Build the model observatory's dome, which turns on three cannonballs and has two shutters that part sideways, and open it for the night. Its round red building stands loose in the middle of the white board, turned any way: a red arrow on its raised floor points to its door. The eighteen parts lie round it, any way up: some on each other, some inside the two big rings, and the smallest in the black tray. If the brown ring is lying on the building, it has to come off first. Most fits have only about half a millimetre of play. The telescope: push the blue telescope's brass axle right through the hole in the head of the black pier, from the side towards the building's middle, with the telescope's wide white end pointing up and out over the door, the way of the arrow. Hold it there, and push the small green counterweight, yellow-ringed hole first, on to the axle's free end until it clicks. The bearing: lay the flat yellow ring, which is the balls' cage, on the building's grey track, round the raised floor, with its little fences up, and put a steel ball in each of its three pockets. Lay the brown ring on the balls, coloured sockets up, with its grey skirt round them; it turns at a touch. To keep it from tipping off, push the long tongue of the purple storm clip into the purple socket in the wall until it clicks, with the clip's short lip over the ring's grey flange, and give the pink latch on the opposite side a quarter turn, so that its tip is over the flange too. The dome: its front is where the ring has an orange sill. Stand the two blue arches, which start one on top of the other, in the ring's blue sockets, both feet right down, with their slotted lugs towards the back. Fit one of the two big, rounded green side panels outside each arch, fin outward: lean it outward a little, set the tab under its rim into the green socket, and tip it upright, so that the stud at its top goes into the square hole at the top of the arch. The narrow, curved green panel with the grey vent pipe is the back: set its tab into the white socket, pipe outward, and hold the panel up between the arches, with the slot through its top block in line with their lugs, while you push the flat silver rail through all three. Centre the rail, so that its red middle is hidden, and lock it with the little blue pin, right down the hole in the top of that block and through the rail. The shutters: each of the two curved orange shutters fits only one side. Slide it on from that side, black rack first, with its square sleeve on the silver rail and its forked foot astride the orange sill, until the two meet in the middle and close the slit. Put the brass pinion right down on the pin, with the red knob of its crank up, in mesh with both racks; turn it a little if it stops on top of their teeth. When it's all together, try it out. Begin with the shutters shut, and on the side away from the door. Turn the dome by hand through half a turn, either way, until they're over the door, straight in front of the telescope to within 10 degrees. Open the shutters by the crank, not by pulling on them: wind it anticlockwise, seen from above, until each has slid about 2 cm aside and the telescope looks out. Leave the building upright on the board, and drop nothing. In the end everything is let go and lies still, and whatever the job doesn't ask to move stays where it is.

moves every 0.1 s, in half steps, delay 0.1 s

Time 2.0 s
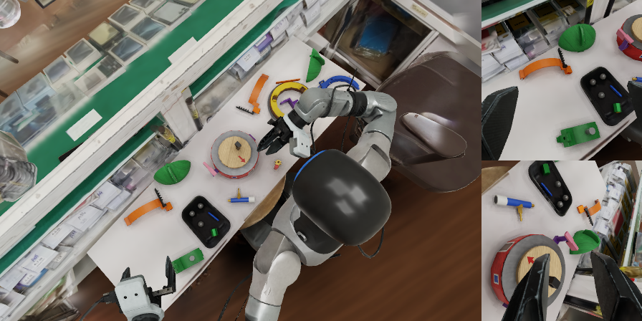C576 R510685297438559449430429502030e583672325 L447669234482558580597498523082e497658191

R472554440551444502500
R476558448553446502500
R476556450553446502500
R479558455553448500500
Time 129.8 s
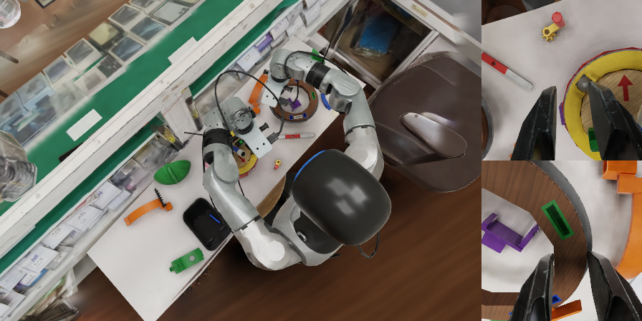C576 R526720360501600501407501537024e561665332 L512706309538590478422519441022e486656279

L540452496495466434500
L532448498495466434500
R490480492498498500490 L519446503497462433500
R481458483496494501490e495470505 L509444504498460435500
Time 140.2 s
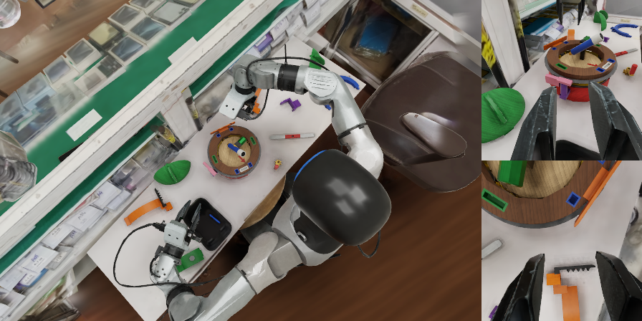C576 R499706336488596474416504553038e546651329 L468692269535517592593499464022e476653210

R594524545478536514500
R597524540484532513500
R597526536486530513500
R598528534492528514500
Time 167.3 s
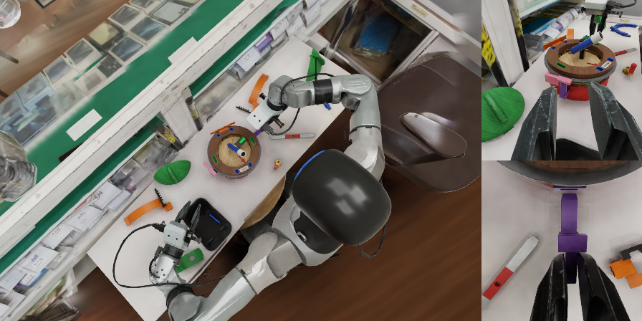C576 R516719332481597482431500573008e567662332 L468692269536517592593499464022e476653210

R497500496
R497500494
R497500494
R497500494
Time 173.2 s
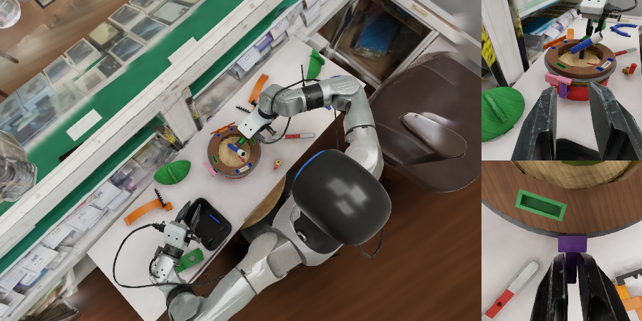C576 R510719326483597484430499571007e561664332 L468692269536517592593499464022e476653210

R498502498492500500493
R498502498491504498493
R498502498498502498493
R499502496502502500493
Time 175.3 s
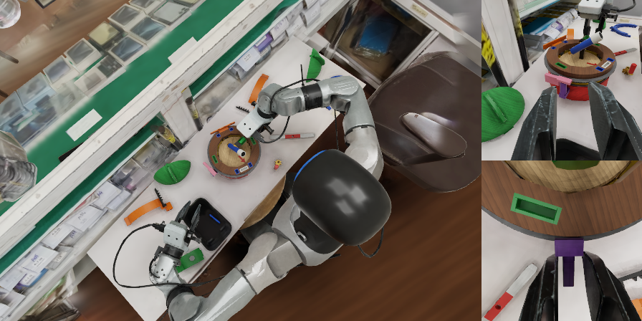C576 R510719327482597483431500572016e561664332 L468692269536517592593499464022e476653210

R507488503
R507478505
R508462509
R508448509
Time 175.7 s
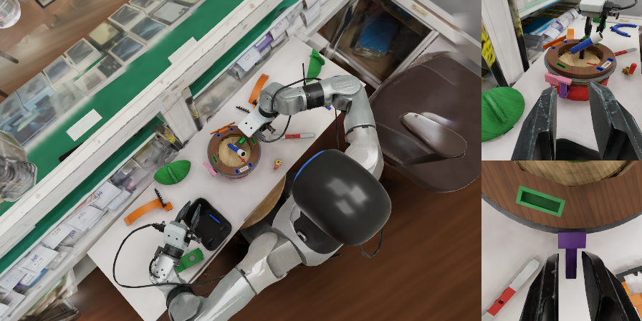C576 R511718327483597483431500572016e561663332 L468692269536517592593499464022e476653210

R505462505
R502480502
R500494500
R498494502
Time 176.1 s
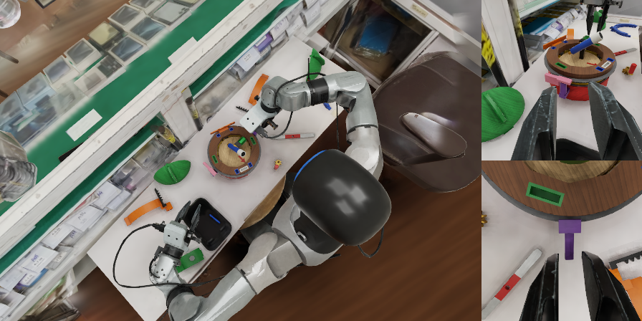C576 R512713328483597483431500572016e563660332 L468692269536517592593499464022e476653210

R498494502
R498494502
R498496502
hold
hold
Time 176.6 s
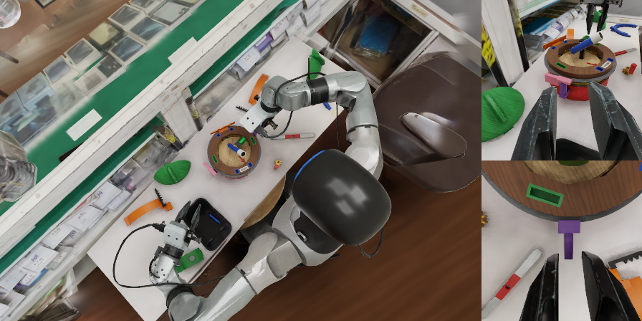C576 R511712328483597483431500572016e563660332 L468692269536517592593499464022e475653210

hold
L500504500502510508494
L498506500503522516494
L500516520506540529500
L504522540506552542500
L510528551502556551500
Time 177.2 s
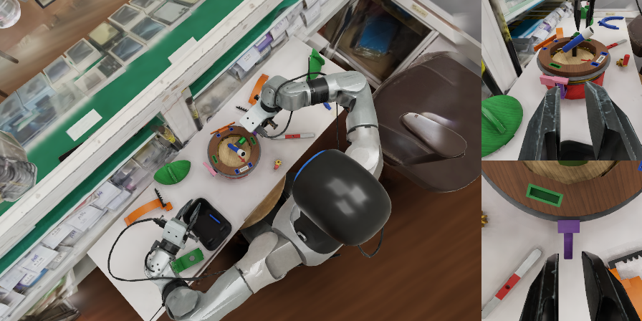C576 R511712328482597483431500572016e563660332 L469694271549519585585509449016e473658213

L510530551498554553500
L511530549494552554500
L511528549494552556500
L510526543492550556500
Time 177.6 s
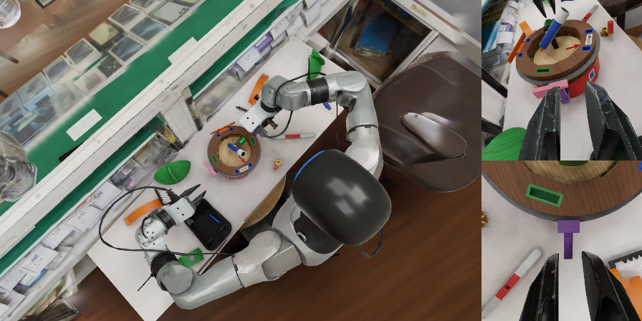C576 R511712328482597483431500572016e563660332 L472699281568536564556531423016e468664223

L512524540492548556500
L509522535491548559500
L508518533493548558500
L504516530491546559500
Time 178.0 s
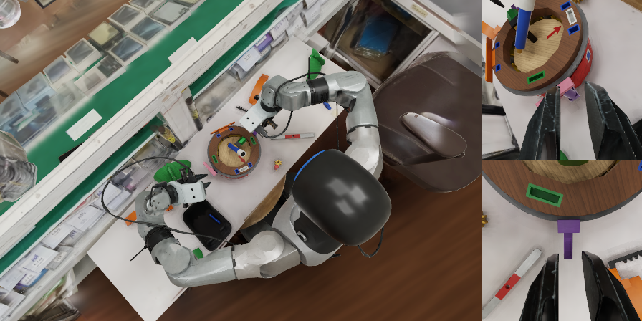C576 R511712328482597483431500572016e563660332 L475704287568562539516540410016e466663234

L501514526491546559500
L497510525491546559500e501484547
L495508525493546558500e503482548
L489498529495546560500
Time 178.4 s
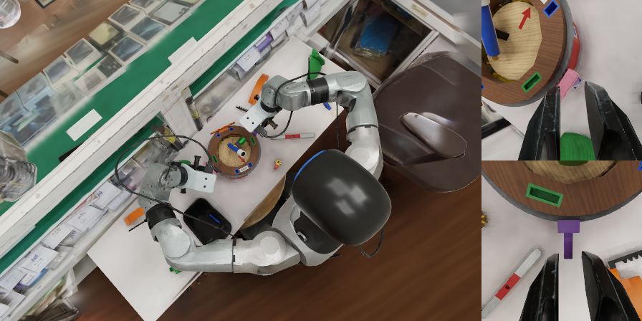C576 R511712328482597483431500572016e563660332 L475707291550585517476532408016e465660243

L483492530496548562500
L485496525494542556500
L482494524495538550500
L482492524498530543500
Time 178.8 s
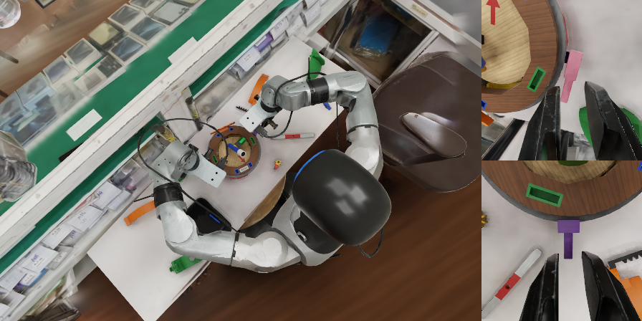C576 R511712328482597483431500572016e563660332 L474708295522598503443515419016e466657251

L484490523499526537500
L487496519499520529500e511476524
L489502518502516522500e508478521
L494502511502508512500
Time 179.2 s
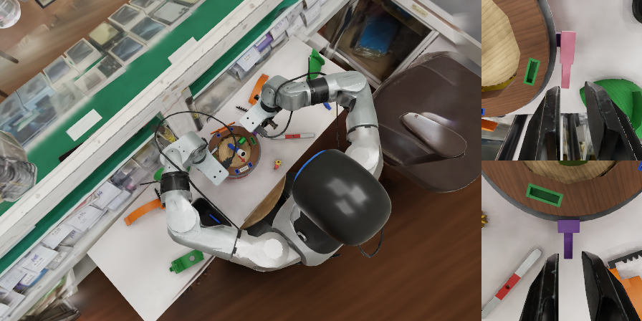C576 R511712328482597483431500572016e563660332 L471708297503600499430501428016e468655255

L498498511503504506500
L500490512
L500488512
L500488512
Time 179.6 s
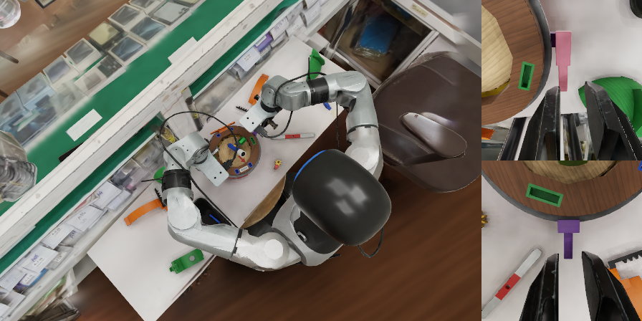C576 R511712328482597483431500572016e563660332 L471710297500600498428498430016e468654256

L500486512
L500490510
L501494506
L501496504
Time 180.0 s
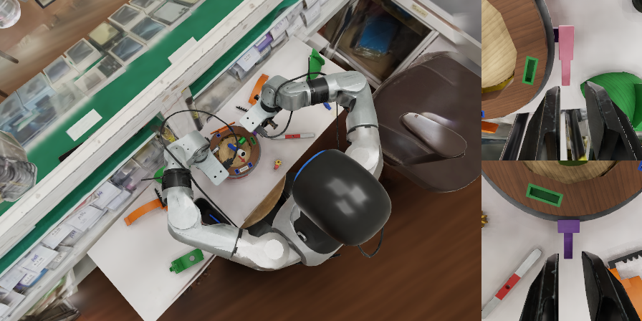C576 R511712328482597483431500572016e563660332 L471709298499600499428498431016e468653257

L501498504
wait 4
L499510504
L499520506500498500500
L497524505500496498500
L496524501
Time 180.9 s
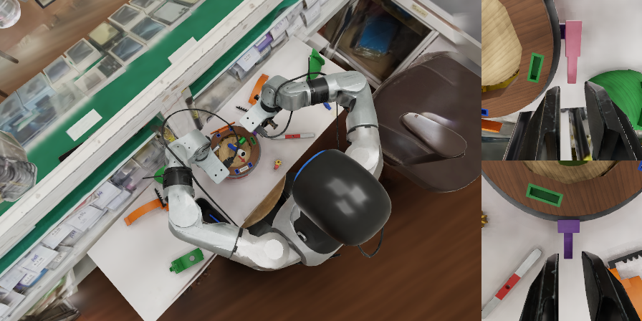C576 R511712328482597483431500572016e563660332 L471710300499600500428499431016e469654258

L498518500
L500516498
L499516496
L499518496
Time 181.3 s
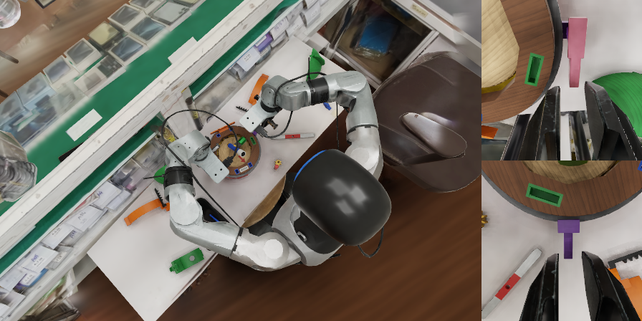C576 R511712328482597483431500572016e563660332 L471712300499600501429500430016e469655258

L501520496
L501518496
L499512496
L502508498
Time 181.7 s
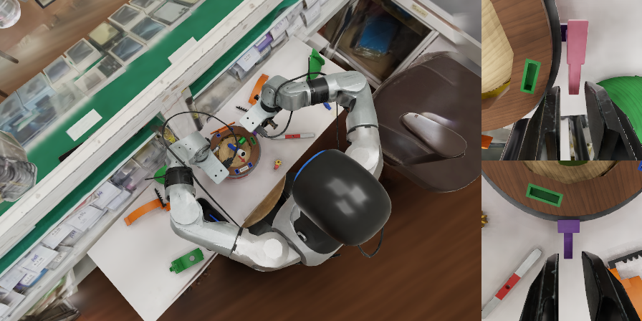C576 R511712328482597483431500572016e563660332 L471714300499600500428500430016e469656259

L502506498
L501506496
L501506496
L499504496
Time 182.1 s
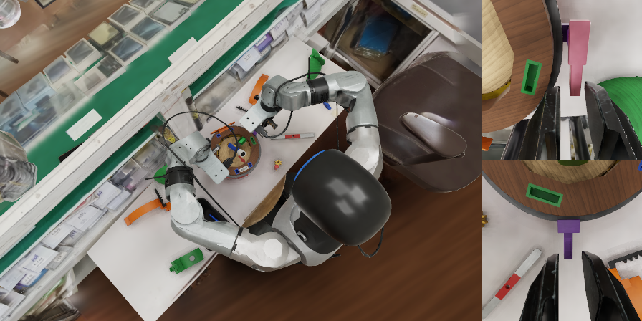C576 R511712328482597483431500572016e563660332 L471715300499600500429500430016e469656259

hold
hold
L500502498502500500484
L500502498502500500484
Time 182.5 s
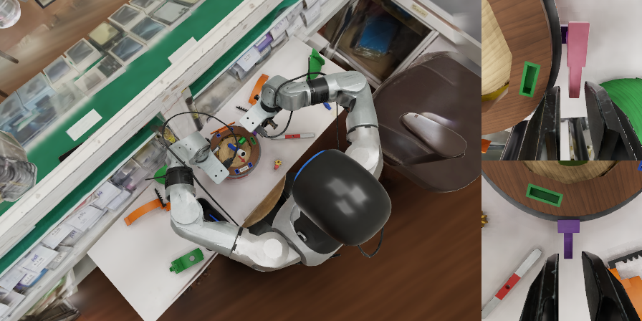C576 R511712328482597483431500572016e563660332 L471715300499600500429500430012e469657259

L502500500502500500493
L500500500500500500493
L500500500500500500493
hold
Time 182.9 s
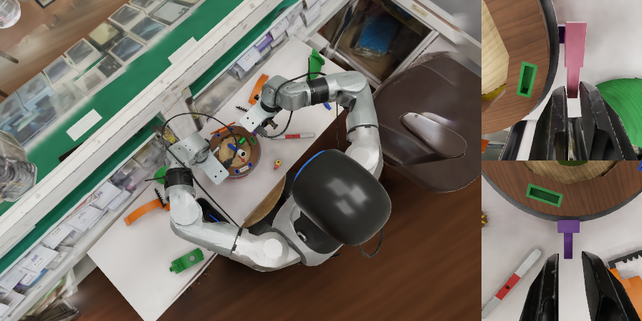C576 R511712328482597483431500572016e563660332 L470715300499600501429500430008e469657258

hold
L497502496500484498493
L495502493500468498493
L494502489500456498493
L496502489500452498493
L496502489500452498493
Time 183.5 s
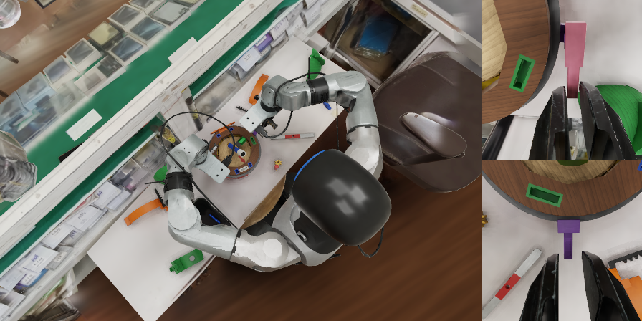C576 R511712328482597483431500572016e563660332 L469715299499600501442500418008e468657255

L496502489500452498493
L498502488500452498493
L500502488500452498493
L500502488500452498493
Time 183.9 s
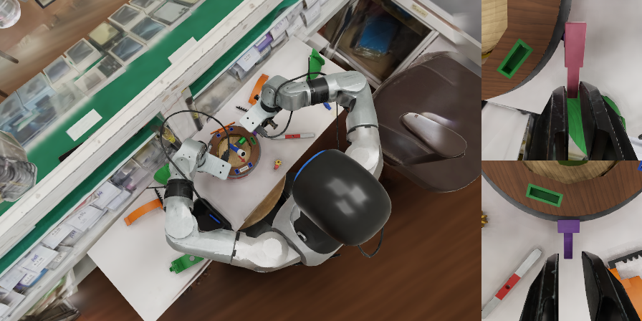C576 R511712328482597483431500572016e563660332 L468715297499600501467500405008e467656251

L500502488500452498493
L500502488499452496493
L502502487501450496493
L504502487502452498493
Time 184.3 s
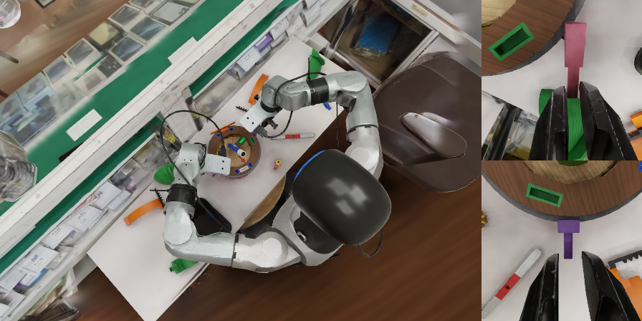C576 R511712328482597483431500572016e563660332 L468715294499600500495500400008e466656248

L504502489502452498493
L504502489500452498493
L504502489500452498493
L506502491502452500493
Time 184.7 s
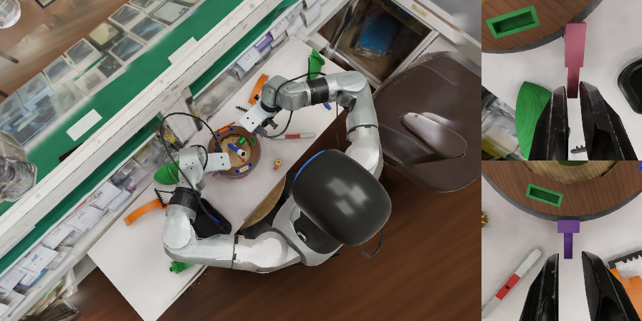C576 R511712328482597483431500572016e563660332 L468715292500600500524500403008e466656247

L506502491502452500493
L509502492502452500493
L509502492502454500493
L509502494502454500493
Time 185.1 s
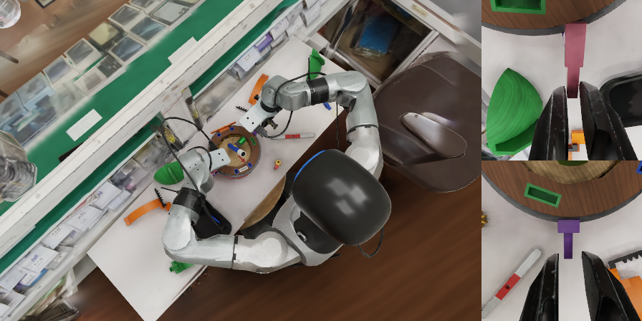C576 R511712328482597483431500572016e563660332 L469715289500600499552499414008e466657247

L509502494502454500493
L506502499502470500493
L504502501502488500493
L505502505
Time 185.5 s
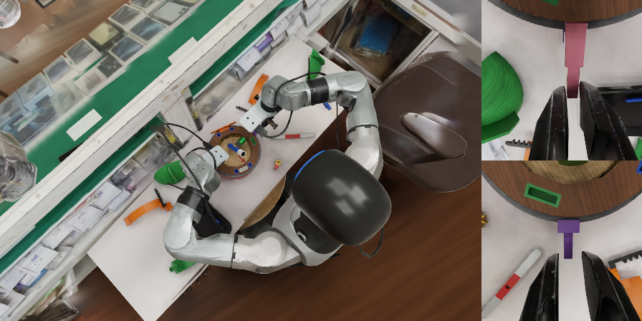C576 R511712328482597483431500572016e563660332 L470715288500600500570499429008e466658248

L503502506
L503502506
L503502506
L503502504
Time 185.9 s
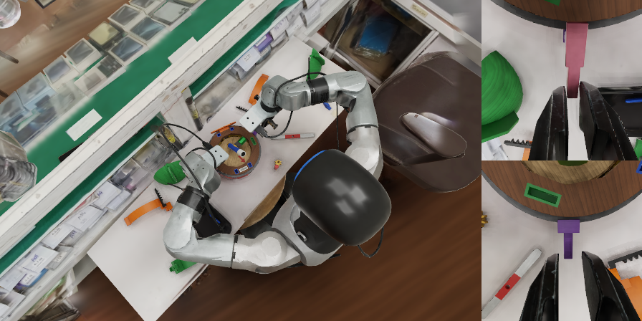C576 R511712328482597483431500572016e563660332 L470715288500600500571499429008e466658248

L503502504
L503502504
L503502506
L503502506
L503502504
L503502504
L503500504502502500514
L500500502500500500509
L500500500500500500506
L497498496
L497488496
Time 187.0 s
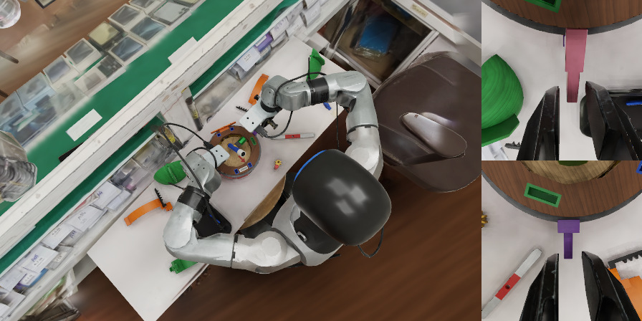C576 R511712328482597483431500572016e563660332 L470716288501600500570500429017e466658248

L495476497
L496458499
L498446498
L497462496
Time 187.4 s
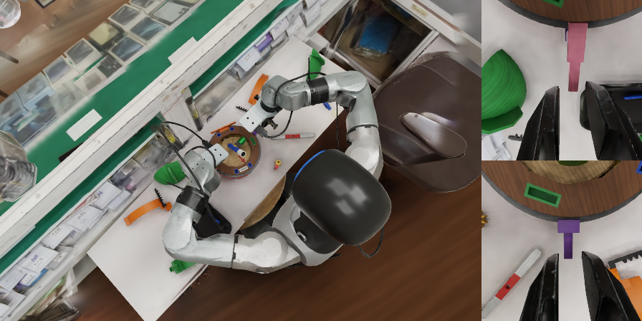C576 R511712328482597483431500572016e563660332 L470711288500600501570500429017e466656247

L499482496
L499496496
L497496496
L498496498
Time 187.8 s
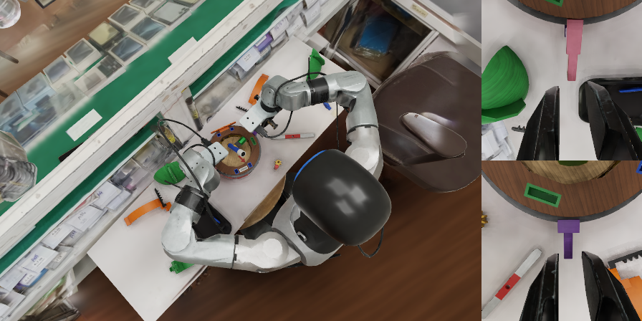C576 R511712328482597483431500572016e563660332 L470708288501600501571500429017e466654247

L498496498
L498496498
L498498498
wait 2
R515494515502500508513
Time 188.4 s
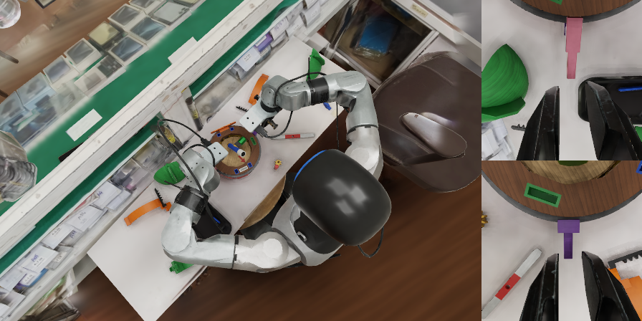C576 R511712328482597483431500572016e564659332 L470708288500600501571500429017e466654247

R533486532505498515513
R561494551513492524507
R572500559522486528500
R583506563531480523500
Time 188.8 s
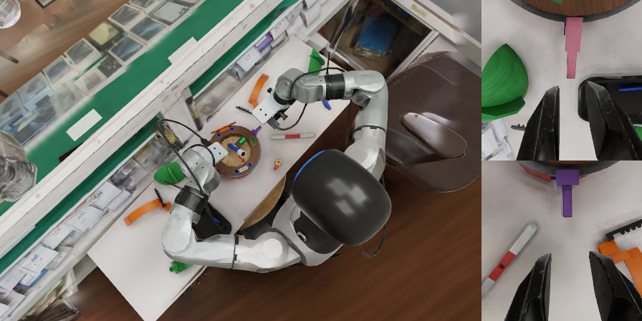C576 R521712336475596488432492573028e574657331 L470708288500600501571500429017e466654247

R579504562538472515500
R587508561538466499500
R595512559539464489500
R607516559537462472500
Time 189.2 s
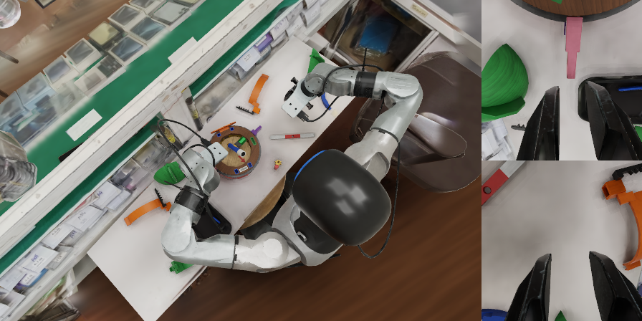C576 R537713348470595505424473558028e589651325 L470708288500600501571500429017e466654247

R616520555535460461500
R609522548528462456500
R606524541520466453500
R590524532512472459500
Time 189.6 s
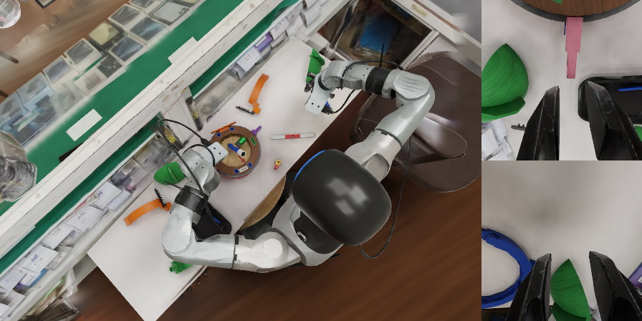C576 R554715358486597520408480533028e592648322 L470708288500600501571500429017e466654247

R581526527509478462500
R558530517503486471500e503526504
R543532512500492480500e501528504
R524516510502498489500
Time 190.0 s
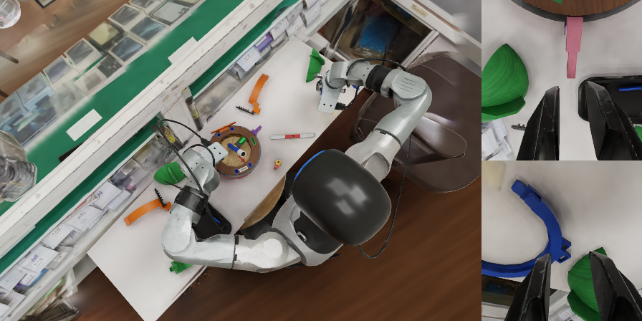C576 R565720362502597524402497520028e592650323 L470708288500600501571500429017e466654247

R512500512503500495500
R511502502
R510504500
R510504498
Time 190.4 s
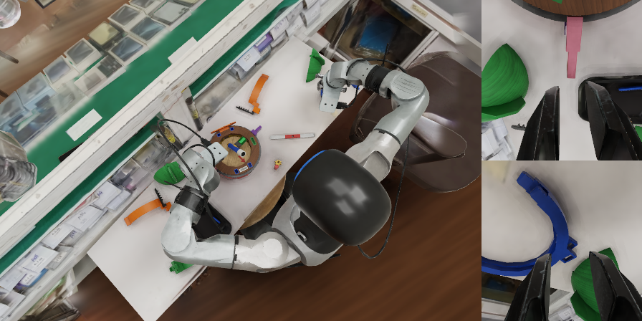C576 R566720363503597525402498519028e592652323 L470708288500600501571500429017e466654247

R510504498
R510504498
R508502498
R506502499
R504502499
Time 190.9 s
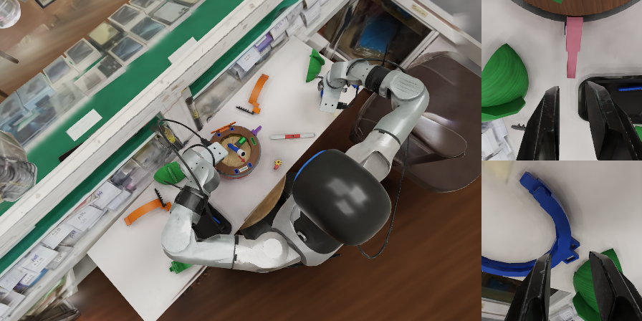C576 R567721363504597525402499519028e592652323 L470708288500600501571500429017e466654247

hold
hold
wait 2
R503512506502500500500
R504522511504502497500
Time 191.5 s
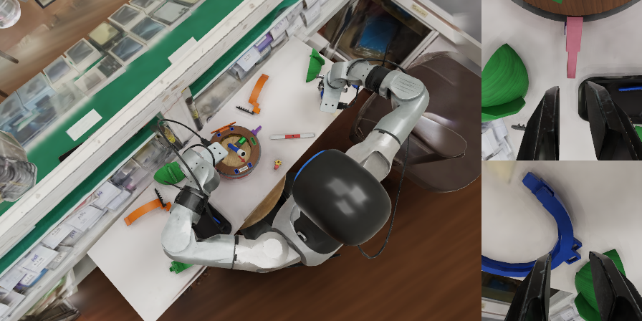C576 R567721363505597524402500519028e592652323 L470708288500600501571500429017e466654247

R505524513
R502522512
R502516510
R500514508
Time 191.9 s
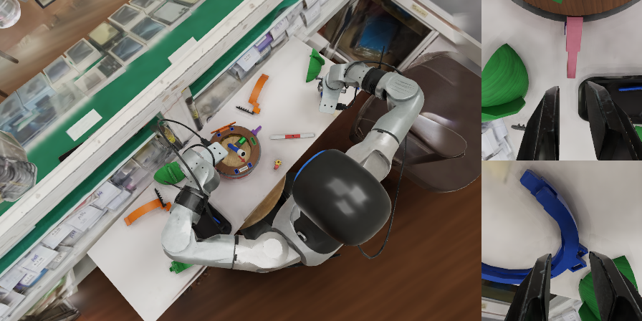C576 R568725364507597525402501520028e591655324 L470708288500600501571500429017e466654247

R499508506
R499508504
R497510505
R497512505
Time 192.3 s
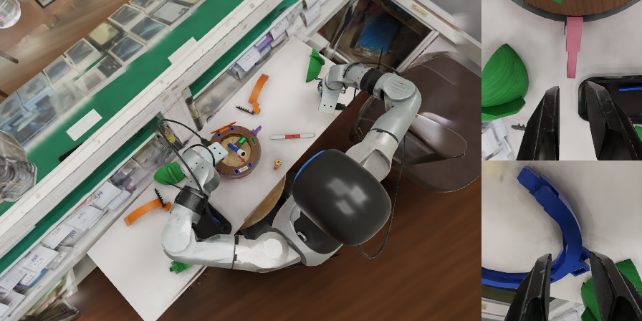C576 R569727365507596526402502521028e590657325 L470708288500600501571500429017e466654247

R497510505
R496506503
R496502503
R494500503
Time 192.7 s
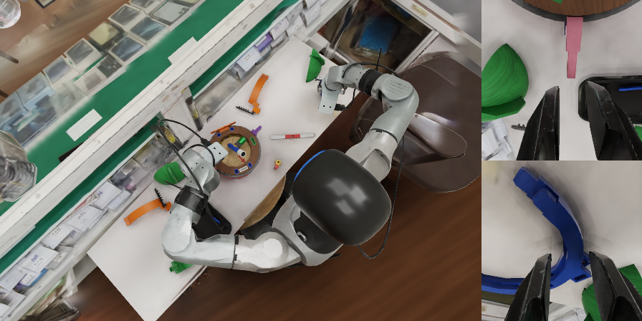C576 R569729366507596525402502521028e590658325 L470708288500600501571500429017e466654247

R496500501
R494500501
R494500501
R496500501
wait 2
R498500500500500500472
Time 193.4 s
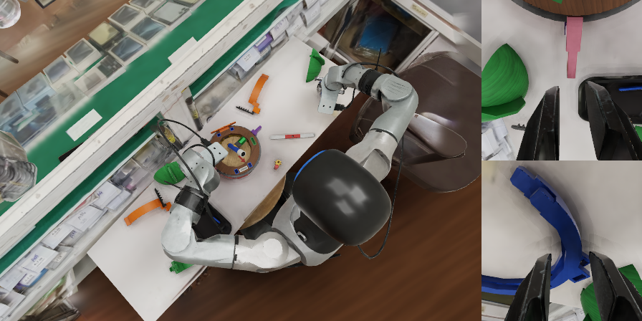C576 R569729366507596526402501520028e589658325 L470708288500600501571500429017e466654247

R498500500500500500472
R500500500502500500486
R500500500502500500488
R502500500500500498488
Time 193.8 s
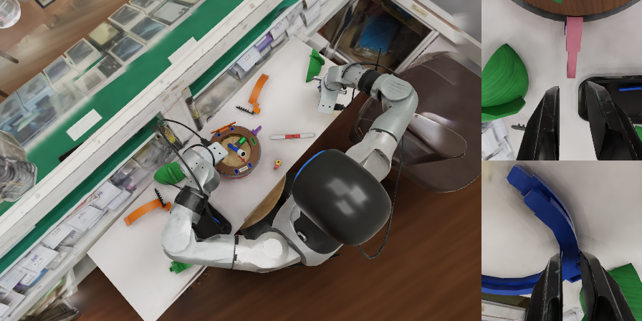C576 R568729366506596526402501520012e589658325 L470708288500600501571500429017e466654247

R502500500500500498488
hold
hold
hold
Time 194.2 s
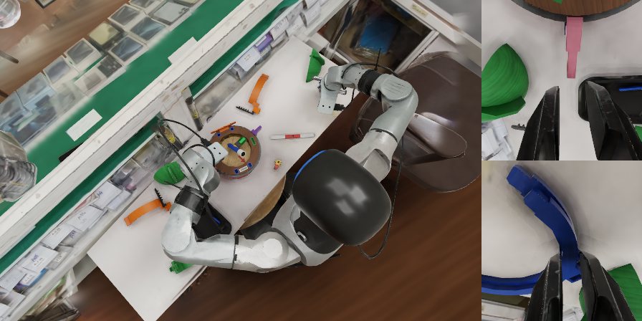C576 R568729366507596526402501520012e589658325 L470708288500600501571500429017e466654247

hold
R500484500
R500470500
R498458498
R494456499
R493472497
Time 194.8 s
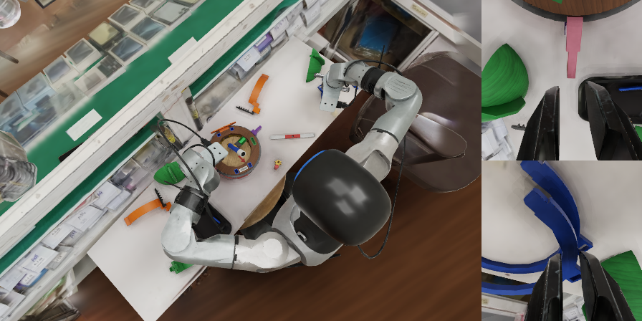C576 R569724367508596527402503520012e590655325 L470708288500600501571500429017e466654247

R494486499
R496494499
R498494500
R496494501
